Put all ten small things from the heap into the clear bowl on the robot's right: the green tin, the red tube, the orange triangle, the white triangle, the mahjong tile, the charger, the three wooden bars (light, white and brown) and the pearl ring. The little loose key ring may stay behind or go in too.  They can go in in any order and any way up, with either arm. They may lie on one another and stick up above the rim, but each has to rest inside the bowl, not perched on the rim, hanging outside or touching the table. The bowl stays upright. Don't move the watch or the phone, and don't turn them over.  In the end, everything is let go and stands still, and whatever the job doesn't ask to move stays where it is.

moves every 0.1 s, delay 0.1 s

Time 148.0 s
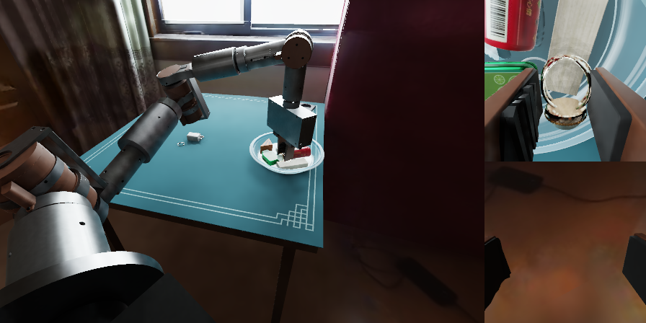C536 R684706270548569555577497437072e602657168 L529601391500600500547500412026e455548398 E541537

L500507500
L500506500
L500504500500500500514
L500501500500500500507
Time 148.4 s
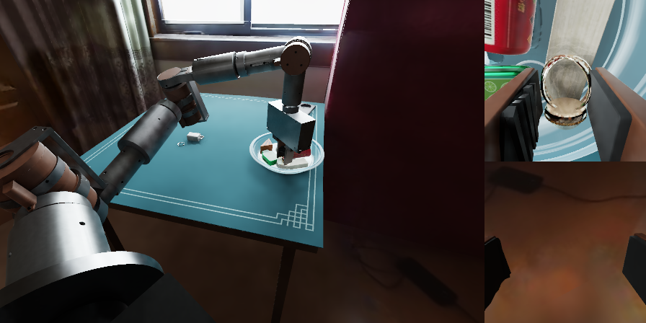C536 R684706270548569555577497437072e602657168 L529604391500600500547500412034e455549399 E541537

hold
hold
hold
hold
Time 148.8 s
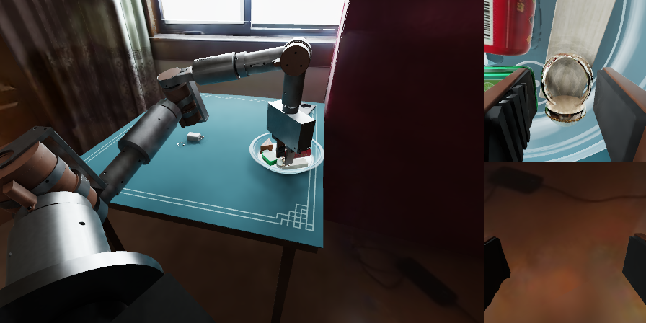C536 R684706270548569555577497437072e602657168 L529604391500600500547500412033e455549399 E541537

hold
L500494500
L500488500
L500486500
L500486500
L500488500
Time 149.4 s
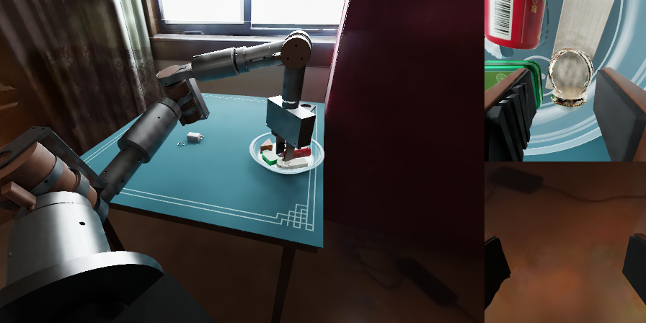C536 R684706270548569555577497437072e602657168 L528600391500600500548500412033e455548398 E541537

L501493500500500500513
L500496500500500500513
L500498500
hold
